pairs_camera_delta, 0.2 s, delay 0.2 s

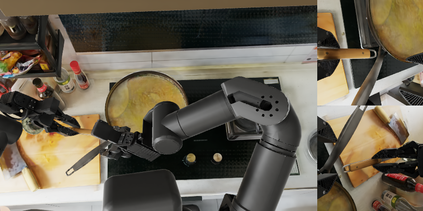R -174 118 1006, -55 6 83, 35 -89 30, 57. L -304 88 1077, 60 42 68, -14 90 -42, 21. Camera 1211, 1 -38 -93

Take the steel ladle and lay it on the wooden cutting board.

R: position x=+9 y=+24 z=-11 rotation rx=-9.7 ry=-12.5 rz=+14.9 grip=+17 | L: position x=-52 y=+77 z=+77 rotation rx=+5.4 ry=+5.2 rz=+15.8 grip=-16
